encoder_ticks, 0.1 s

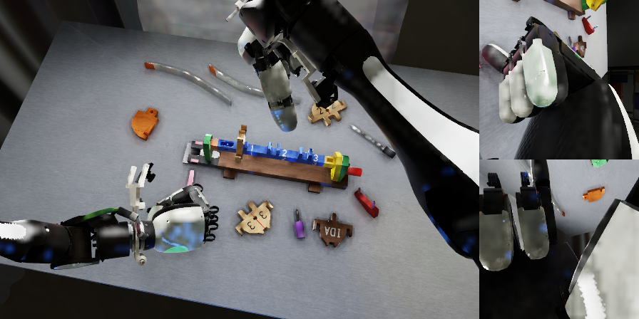R joints 10 -113 107 -13 -71 -55, 483 -5 231, -53 2 -85, -83 -19 52, 89, tips 35 133 69, 38 18 82, 24 77 -1, 40 74 -13, 55 71 -26. L joints 72 -56 54 -155 54 -64, 364 152 13, 50 1 -87, 5 -100 2, 27, tips 20 -98 83, 22 -48 87, 15 -74 14, 32 -73 3, 49 -72 -7. Camera 152 16 750, 40 6 -92, 14 -99 0
2158,765,3267,1896,1236,1417,89,35,133,69,38,18,82,24,77,-1,40,74,-13,55,71,-26,2870,1408,2660,288,2657,1316,27,20,-98,83,22,-48,87,15,-74,14,32,-73,3,49,-72,-7

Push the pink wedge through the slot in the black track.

2158,765,3267,1896,1236,1417,94,35,132,69,38,19,82,24,77,-1,40,74,-13,55,71,-26,2870,1403,2662,287,2650,1315,30,20,-97,83,22,-49,87,15,-74,13,32,-73,3,49,-72,-7
